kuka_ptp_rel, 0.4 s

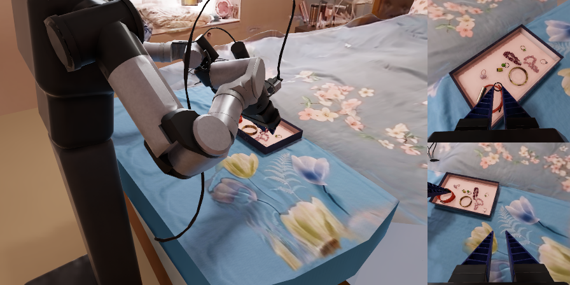R joints -18 -50 15 -122 -38 73 -65, 433 -240 152, 60 16 -78, 26 -96 0, 29. L joints -47 24 -34 -69 41 49 93, 545 41 63, 52 -40 -75, -61 -79 0, 20. Camera -190 -859 695, 47 68 -56, 83 -56 0

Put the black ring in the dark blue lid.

R: GRIP(29.0)
L: PTP_REL {A1 -5.54, A2 -6.55, A3 0.01, A4 22.36, A5 12.27, A6 -13.70, A7 18.77}
L: GRIP(10.9)
